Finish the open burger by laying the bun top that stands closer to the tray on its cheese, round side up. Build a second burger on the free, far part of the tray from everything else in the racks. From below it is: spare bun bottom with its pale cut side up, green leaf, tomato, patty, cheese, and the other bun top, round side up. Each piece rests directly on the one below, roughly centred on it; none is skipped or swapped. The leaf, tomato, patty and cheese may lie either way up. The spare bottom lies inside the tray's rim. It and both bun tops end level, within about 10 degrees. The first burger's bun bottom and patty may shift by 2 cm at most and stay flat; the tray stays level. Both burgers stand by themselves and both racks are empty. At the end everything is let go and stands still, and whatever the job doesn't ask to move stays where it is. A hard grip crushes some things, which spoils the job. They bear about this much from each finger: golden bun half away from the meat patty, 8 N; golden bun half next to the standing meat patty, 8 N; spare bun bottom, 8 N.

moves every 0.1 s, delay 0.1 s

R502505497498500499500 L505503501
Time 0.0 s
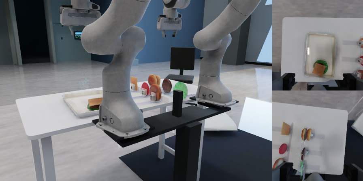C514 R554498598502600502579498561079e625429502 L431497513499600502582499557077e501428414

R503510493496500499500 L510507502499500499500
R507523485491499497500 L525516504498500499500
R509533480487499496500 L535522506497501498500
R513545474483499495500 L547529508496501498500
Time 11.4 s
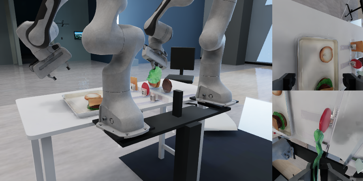C514 R527545547496578437571546553005e599420533 L401547516548583528572444541076e456425462

R429501495499503515500
R429500495499503515500
R430501495499503514500
R430502495498503514500
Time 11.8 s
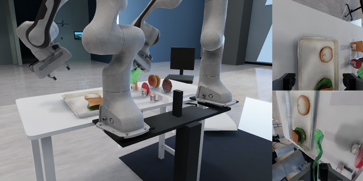C514 R495546544475573437561562549005e581424541 L401547516548583528572444541076e456425462

R429503496498503514500
R429505495499502514500
R429506495499502514500
R432510495499503514500
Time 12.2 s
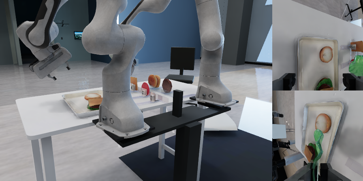C514 R466549542460566437550574546005e564432546 L401547516549583528572444541076e456425462

R435513497499503513500
R452515498499502510500
R465513498499501507500
R482508500500501504500
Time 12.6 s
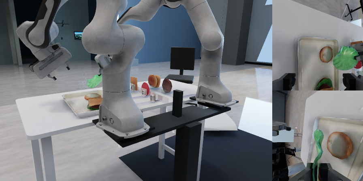C514 R444556540448558437539581543005e550443551 L401547516549583528572444541076e456425462

R488504500
R495500500
R497498500
R498496501
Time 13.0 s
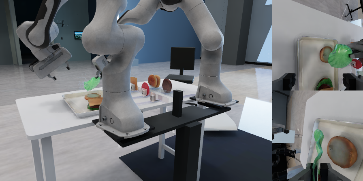C514 R440558540447557438538582543005e546447552 L401547516549583528572444541076e456425462

R498496501
R498496501
R498496501
R499497500
R500498500
hold
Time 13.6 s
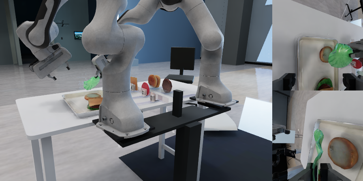C514 R440558540446557438537582543005e546447552 L401547516549583528572444541076e456425462

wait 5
R500505500
R500511500
R500519501
R499524501
R498520501
R497514500
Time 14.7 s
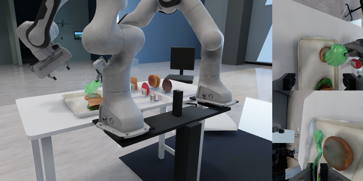C514 R441565541446557437537582543005e544450553 L401547516549583528572444541076e456425462

R497507500
R498506500
R499504501500500501532
R498503501500500501532
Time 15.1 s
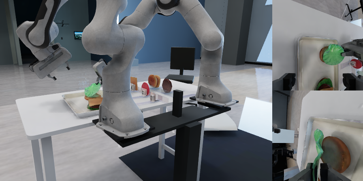C514 R440568540446557437537582543009e542452554 L401547516549583528572444541076e456425462

R497501499500500500540
R496502497500500500540
R495502495500500500533
R494502496500501500512
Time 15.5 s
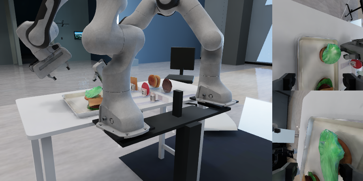C514 R440568540446556437536583543071e542452554 L401547516549583528572444541076e456425462

R495502497
R497501499
hold
hold
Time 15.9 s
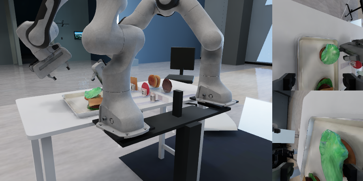C514 R439568539446556438537583542077e541453554 L401547516549583528572444541076e456425462

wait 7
R504500504
R507499507
R512496511
R514491513
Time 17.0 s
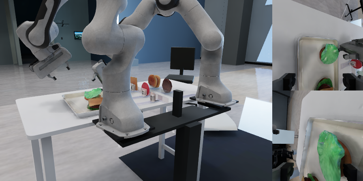C514 R439569540445556438537583542077e541453554 L401547516549583528572444541076e456425462

R515481514
R516474513
R528469513501500494500
R541469515503500490500
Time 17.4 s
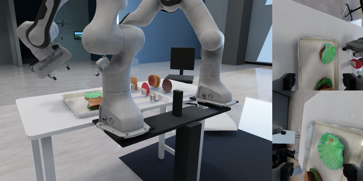C514 R445561547446557438538582542077e548446554 L401547516549583528572444541076e456425462

R554470517505500486500 L507501502499500501500
R559471518505500485500 L513502504
R563479519505500484500 L531503511496500504500
R564484520504501484500 L543504515495500506500
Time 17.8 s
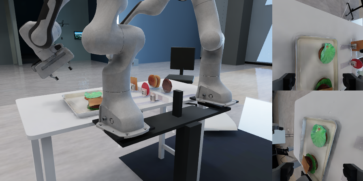C514 R466549554457570443553570547077e564432549 L405548517548584526573446542076e459424461

R565490521504501484500 L557505520493500507500
R566492520505500484500 L562506520493500507500
R565494520505500485500 L562505520493500508500
R566496520505500485500 L562504521493500508500
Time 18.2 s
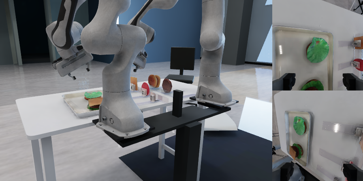C514 R492545563473582449568554550077e580424544 L428550525539590518578457546076e468421456

R566499521504500485500 L562504520493500507500
R566500521504501485500 L561504520493500507500
R565500520505501486460 L561504521494500507500
R566501520505500486460 L562503521494500507500
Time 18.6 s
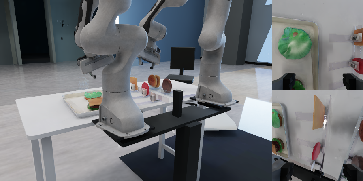C514 R518545572491589454578535552070e593421540 L454551533530595508582470549076e476420455

R566502519505500486472 L561503521494499507460
R565503521504500486494 L561505522493499507460
R562505520504501486510 L562506523493500507468
R559506518504501487500 L561507523493500506490
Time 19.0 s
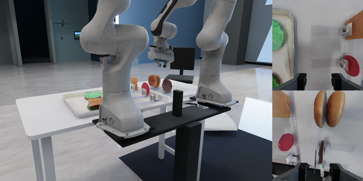C514 R545546581508591460584515553034e602420536 L481553541520598500584483551030e480421459

R545508513504500491500 L558508523494500506510
R533508509503500493500 L556509521494500506500
R518507505501500496500 L543510517495500505500
R511506503500499497500 L531510513497500503500
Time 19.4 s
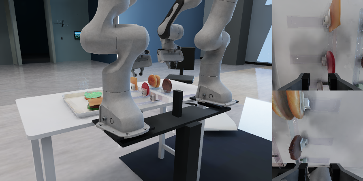C514 R561549587519591464585502552034e604420535 L505556550512599492585494552028e482424471

R505504501 L514508507
R503502500 L508507504499499501500
L504503502
L502502502
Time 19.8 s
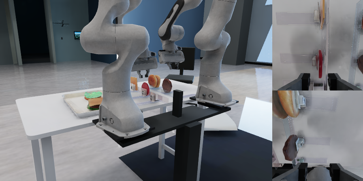C514 R563550587521591464585501553034e603420536 L511559552510599490585497552028e483426477

hold
hold
hold
hold
hold
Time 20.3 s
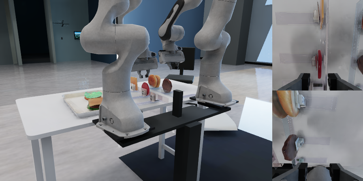C514 R563550587521591464585501553034e603420536 L511559552509599490585497552028e483426477

hold
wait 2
L501505499
L502510498
L504521498
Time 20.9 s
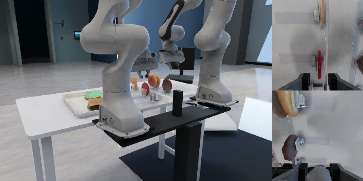C514 R563550587521591464585501553034e603420536 L511559552509599489585497552028e483426478

L505527498500501499500
L503525498
L501517499
L500507500501500501485
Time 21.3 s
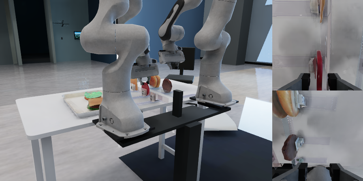C514 R563550587521591464585501553034e603420536 L513570551510599489585497552028e483431486

L502504499500500501485
L501503500500500500490
L500503499
hold
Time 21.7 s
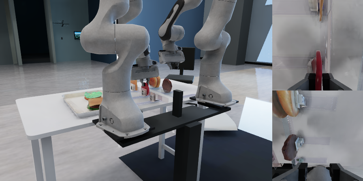C514 R563550587521591464585501553034e603420536 L513571551510599489585498552009e483432487

hold
hold
hold
L500494500
L500488500
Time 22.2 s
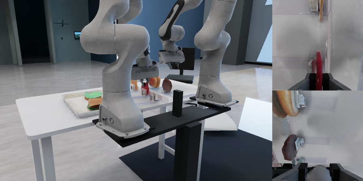C514 R563550587521591464585501553034e603420536 L513571551510599489585497552009e483431487

L500470499
L500456498
L494453497501500499500
L489460496502500497500
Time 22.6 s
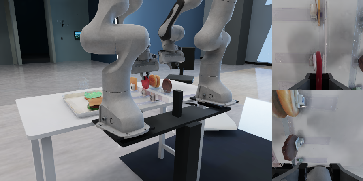C514 R563550587521591464585501553034e603420536 L513559552510599490585497552009e483427478

R494502496 L471483492505500492500
R488505492 L459496489509499488500
R472511481 L445506486513499484500
R462517474 L442506485514499483500
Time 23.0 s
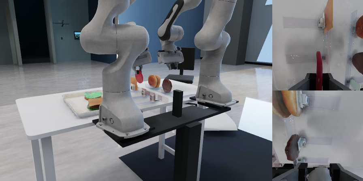C514 R560551585521591465585501553034e602420536 L500552549522597499584481552009e482422466

R462516474 L441503487514499482500
R469512481 L434502487515499482500
R482506490 L432502485515499482500
R488505493 L434500487515499482500
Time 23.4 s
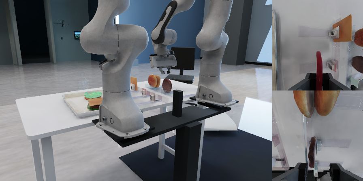C514 R547557575521591465585501553034e595421539 L476554543543589517575455548009e477422464

R494503497 L439501488513500483500
R497502499 L443502491512500485500
L446504492511500486500
L448506490510500487500
